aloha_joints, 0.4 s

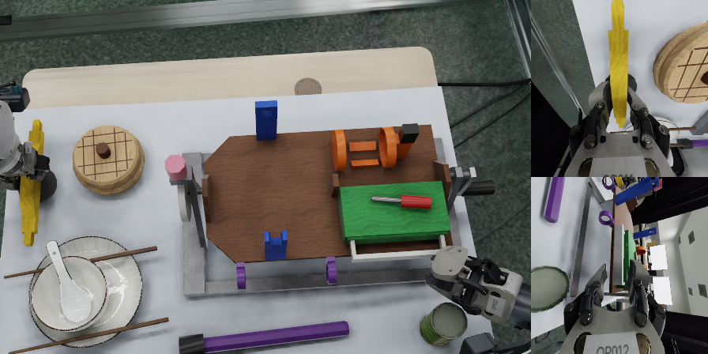R joints -21 8 -24 -123 -103 13 -26, 318 -190 151, 50 83 -23, 42 0 91, 35. L joints 2 -55 46 -45 -37 -4 -50, 549 427 50, 16 1 -99, 0 -100 -1, 24. Camera 129 62 1014, 37 -3 -93, -7 -100 0
[0.038, -0.958, 0.795, -0.792, -0.637, -0.063, -0.866, 0.19, -0.363, 0.134, -0.417, -2.144, -1.801, 0.224, -0.450, 0.28]

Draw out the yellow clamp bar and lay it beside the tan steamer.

[0.118, -1.000, 0.778, -0.694, -0.656, -0.099, -0.848, 0.00, -0.363, 0.134, -0.417, -2.144, -1.801, 0.224, -0.450, 0.29]
